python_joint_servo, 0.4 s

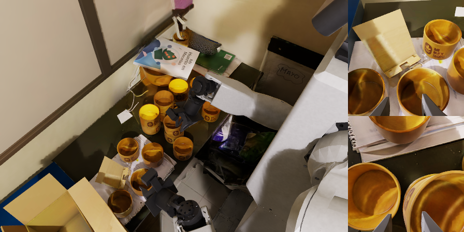R joints 1 -13 18 111 55 -43 86, 454 -45 122, 15 44 -89, 95 -30 2, 25. L joints -32 47 -17 -133 45 18 -38, 387 228 179, 87 -6 -50, -7 -100 0, 27. Camera 134 404 974, 36 -46 -82, -79 -62 0
right.servo_j([0.009, -0.234, 0.321, 1.946, 0.958, -0.743, 1.505])
right.gripper.move(0.025)
left.servo_j([-0.550, 0.824, -0.293, -2.328, 0.777, 0.320, -0.661])
left.gripper.move(0.027)

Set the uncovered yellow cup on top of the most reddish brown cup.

right.servo_j([0.005, -0.245, 0.317, 1.963, 0.964, -0.756, 1.525])
right.gripper.move(0.028)
left.servo_j([-0.555, 0.828, -0.288, -2.328, 0.782, 0.322, -0.660])
left.gripper.move(0.028)
